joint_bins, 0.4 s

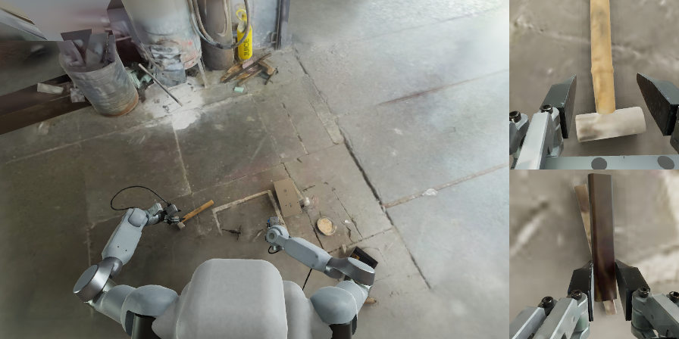R joints -40 58 -40 86 95 -31 55, 342 -116 27, 16 1 -99, 9 -100 1, 19. L joints 48 -37 8 -57 -18 1 47, 446 383 86, 32 -45 -83, -82 -57 0, 52. Camera 51 -34 1462, 44 2 -90, 2 -100 -1

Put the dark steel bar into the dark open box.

137 119 120 145 144 132 140 16 128 128 128 128 128 128 128 132
